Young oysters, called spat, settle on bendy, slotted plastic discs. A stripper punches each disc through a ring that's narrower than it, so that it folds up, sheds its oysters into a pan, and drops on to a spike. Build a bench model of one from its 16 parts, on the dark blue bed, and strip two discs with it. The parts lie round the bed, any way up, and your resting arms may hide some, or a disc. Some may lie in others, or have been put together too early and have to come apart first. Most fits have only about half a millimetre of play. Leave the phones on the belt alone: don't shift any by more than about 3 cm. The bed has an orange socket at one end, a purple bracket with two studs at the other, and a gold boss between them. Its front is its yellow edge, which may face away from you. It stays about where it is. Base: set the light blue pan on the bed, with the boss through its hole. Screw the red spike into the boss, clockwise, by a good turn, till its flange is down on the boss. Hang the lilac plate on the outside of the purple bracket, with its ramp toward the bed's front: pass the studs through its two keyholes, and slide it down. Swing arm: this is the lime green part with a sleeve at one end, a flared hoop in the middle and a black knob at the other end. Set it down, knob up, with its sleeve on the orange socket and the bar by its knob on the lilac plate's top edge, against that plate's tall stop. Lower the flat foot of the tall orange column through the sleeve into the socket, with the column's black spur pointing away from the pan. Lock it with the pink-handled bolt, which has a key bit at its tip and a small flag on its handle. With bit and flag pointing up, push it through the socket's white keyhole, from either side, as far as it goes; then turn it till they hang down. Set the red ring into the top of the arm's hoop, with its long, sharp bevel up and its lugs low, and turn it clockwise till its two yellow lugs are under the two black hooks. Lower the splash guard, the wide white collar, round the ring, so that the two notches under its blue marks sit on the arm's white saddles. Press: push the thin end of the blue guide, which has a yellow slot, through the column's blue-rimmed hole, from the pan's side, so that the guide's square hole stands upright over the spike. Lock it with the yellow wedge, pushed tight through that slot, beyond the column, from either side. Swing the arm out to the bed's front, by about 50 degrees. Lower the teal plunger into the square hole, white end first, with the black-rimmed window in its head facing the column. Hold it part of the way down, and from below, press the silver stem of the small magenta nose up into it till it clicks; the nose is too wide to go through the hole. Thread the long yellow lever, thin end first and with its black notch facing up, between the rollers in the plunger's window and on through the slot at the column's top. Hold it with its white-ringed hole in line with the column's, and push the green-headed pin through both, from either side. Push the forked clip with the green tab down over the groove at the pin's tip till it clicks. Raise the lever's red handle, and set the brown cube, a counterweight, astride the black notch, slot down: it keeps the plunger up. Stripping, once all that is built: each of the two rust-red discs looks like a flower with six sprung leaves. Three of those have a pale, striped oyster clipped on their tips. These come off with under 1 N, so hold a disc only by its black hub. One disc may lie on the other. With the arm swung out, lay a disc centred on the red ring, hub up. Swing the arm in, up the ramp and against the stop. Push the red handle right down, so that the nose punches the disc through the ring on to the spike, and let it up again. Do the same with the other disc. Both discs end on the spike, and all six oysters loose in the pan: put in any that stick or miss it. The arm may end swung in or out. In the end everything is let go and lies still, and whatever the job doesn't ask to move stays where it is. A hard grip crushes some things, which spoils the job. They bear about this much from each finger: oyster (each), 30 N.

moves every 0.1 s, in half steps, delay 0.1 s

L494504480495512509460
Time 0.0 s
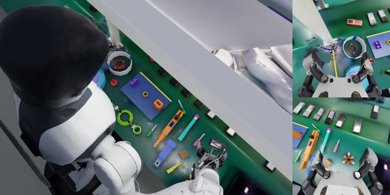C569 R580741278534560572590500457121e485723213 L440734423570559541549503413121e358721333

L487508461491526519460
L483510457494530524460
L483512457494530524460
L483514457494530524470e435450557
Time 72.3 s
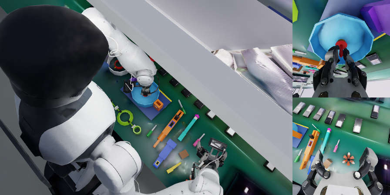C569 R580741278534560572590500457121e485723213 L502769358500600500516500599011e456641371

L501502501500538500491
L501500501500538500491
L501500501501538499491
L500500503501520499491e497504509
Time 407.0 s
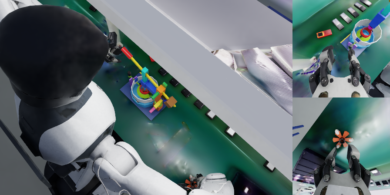C569 R562767233488599499490500599034e535633222 L469734394581558507509500400044e373634404

L513554451496466504500
L512544449494472503500
L513534454496480502500
L506522470497490503500
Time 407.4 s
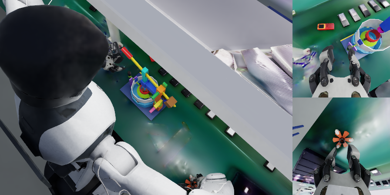C569 R562767233488599499490500599034e535633222 L471743387577559525532500405044e380649410

L506518476499492501500
L508514483500488500500
L506518479499490501500
L505514483499492501500e534526505
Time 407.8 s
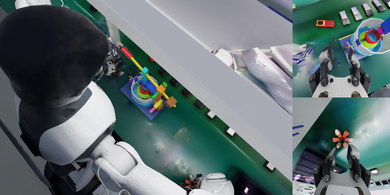C569 R562767233488599499490500599034e535633222 L472745383574560531538500408044e386657412

L505512486499492501500e533518503
L507508490
L504508490500496500500
L504510493500494500500
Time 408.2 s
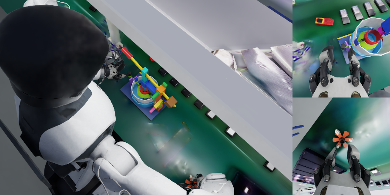C569 R562767233488599499490500599034e535633222 L473747381572560534543500410044e392661412

L504510490499494501500e544504500
L503506494e544494500
L504500496
hold
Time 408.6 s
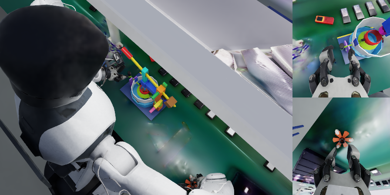C569 R562767233488599499490500599034e535633222 L473748380571561535545499411044e396662412

hold
hold
R496514499 L513516507
R493524499 L523528511
R493520499 L519522506
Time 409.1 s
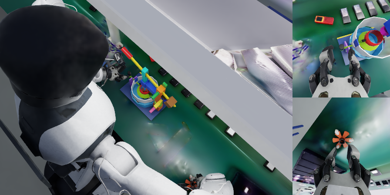C569 R562769233488599499490500599034e536635221 L476751381571561535545500411044e399662412

R497518500 L516518507e542490496
R497520500499502501500 L516516507e549484494
R496516499 L516508507
R497514500 L507504504
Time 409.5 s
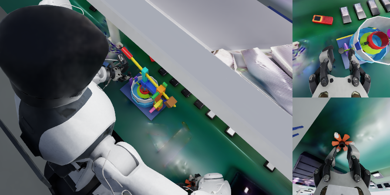C569 R561773233487599499491500600034e537638220 L479754382571561535545500411044e406661411

R499514499
R497514500 Le531480493
R499508499 Le539474493
R499506499
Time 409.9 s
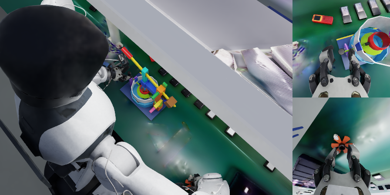C569 R561775233487599499491500600034e538640220 L479754382571561535545499411044e409660411

R500510500
R500512500
R499510499 Le539476490
R499506499 Le538476489
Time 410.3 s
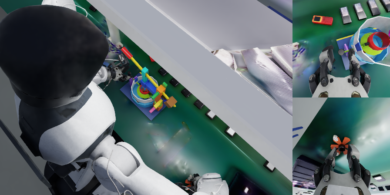C569 R560777233487599499491500600034e538642219 L479754382571561535546499411044e411659410

hold
hold
hold
hold
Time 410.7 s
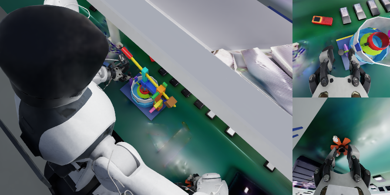C569 R560777233487599499491500600034e538642219 L479754382571561535545499411044e414657409

hold
hold
hold
hold
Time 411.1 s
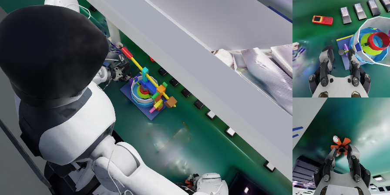C569 R560777233487599499491500600034e538642219 L479754382571561535545499411044e415656409

hold
R500500500500500500466 L500500500499498501460
R500500500500500500466 L500500500499498501460
R500500500500500500478 L501498499500500500470
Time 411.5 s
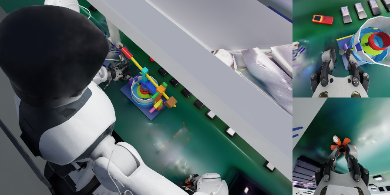C569 R560777233487599499491500600021e538642219 L479754382570561536546499411021e415656409

R500500500500500500480 L500500500500500500481
R500500500500500500480 L500500500500500500481
R500500500500500500480 L500500500500500500481
R500488500 L500496500
R500476500 L501494501503500503490
R501458501 L506494505503504503490e525470491
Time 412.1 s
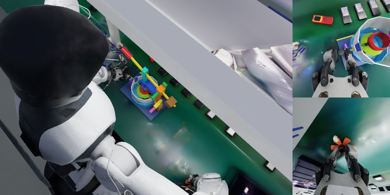C569 R560775233487599498491500600021e537640220 L479754382570561536545500411021e416654409

R500446500 L512496511501508501490e532460486
R503464500 L519498518501512501490
R500486500 L523500519500514500490
R496498502 L539500528501522499490
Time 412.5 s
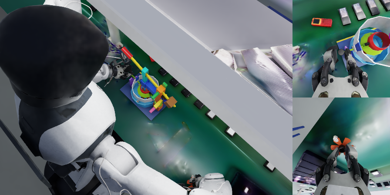C569 R561769233487599498491501600021e536634222 L482753385572562530539500408021e420648407

L555500538501530499490
L538496527503520500490
L542496526501522499490
L555502529499530499490
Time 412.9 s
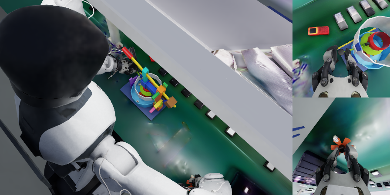C569 R560769233487599498491500600021e536634222 L491754390577562517522500402021e423642404

L540498524501520499490
L542500520500520500490
L557504524497528500490
L543500518500518497490
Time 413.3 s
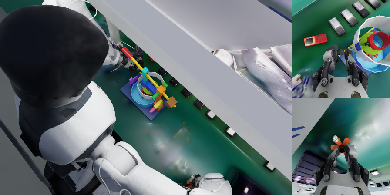C569 R560768233487599498491500600021e536634222 L501754395578562501503499400021e426640402

L544502514500518497490
L560506515499528499490
L544504514500520500490
L544504508500520500490
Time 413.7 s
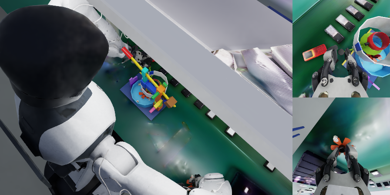C569 R560768233487599498491500600021e536634222 L510755397578561489488498401021e431643400

L561506508500528500490
L546504507500518500490
L540504504500516500490
L544502500500520500490
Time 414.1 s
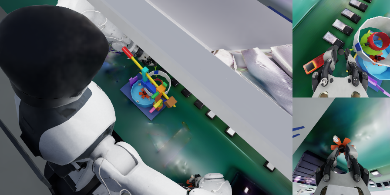C569 R560768233487599498491500600021e536634222 L519755398576561476473497404020e435647398

L547502500500520500490
L527504501500512500490
L523502499500510500490
L524502498500510500490
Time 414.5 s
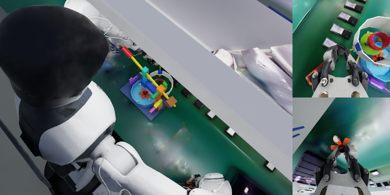C569 R560768233487599498491500600021e536634222 L526755397572561468462497408020e439652396

L523502499501510499490
L518502498501508499490
L516502498500506500490
L514502500500504500490
